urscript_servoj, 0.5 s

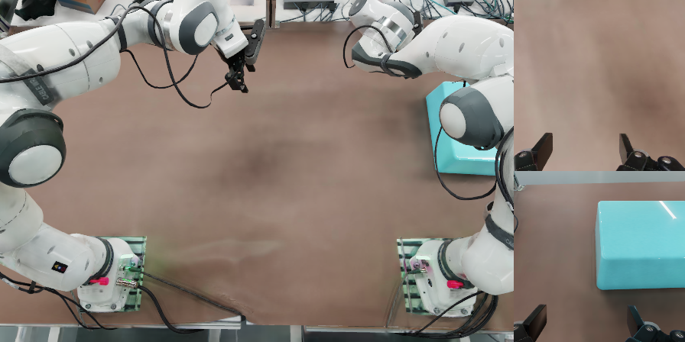R joints 24 41 -8 -84 -39 100 130, 646 -501 144, -8 -74 -67, -99 10 0, 85. L joints -21 20 -17 -98 -13 123 74, 508 71 265, -8 -30 -95, -97 25 1, 70. Camera -65 20 1048, 34 3 -94, 1 -100 -3
servoj([0.4264, 0.7170, -0.1476, -1.4724, -0.6807, 1.7498, 2.2696]) # right
rq_move(0) # right
servoj([-0.3752, 0.3411, -0.2897, -1.7078, -0.2344, 2.1482, 1.2847]) # left
rq_move(44) # left

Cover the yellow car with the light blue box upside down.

halt
